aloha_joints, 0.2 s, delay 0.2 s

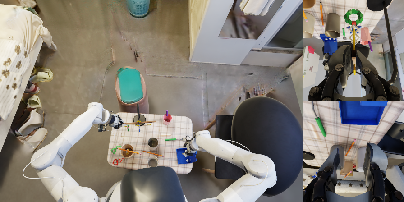R joints 13 -39 -53 -104 139 34 -23, 344 -217 145, -3 24 -97, -98 -19 -2, 42. L joints 33 -39 -19 -85 -149 50 40, 455 198 246, 8 -50 -87, 99 15 0, 8. Camera 77 6 1433, 42 2 -91, 7 -100 2
[0.578, -0.674, -0.323, -1.489, -2.597, 0.877, 0.705, 0.06, 0.232, -0.681, -0.928, -1.821, 2.433, 0.590, -0.404, 0.33]

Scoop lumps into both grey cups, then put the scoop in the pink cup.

[0.578, -0.674, -0.323, -1.489, -2.597, 0.877, 0.705, 0.00, 0.109, -1.074, -0.860, -1.686, 2.662, 0.443, -0.730, 0.34]
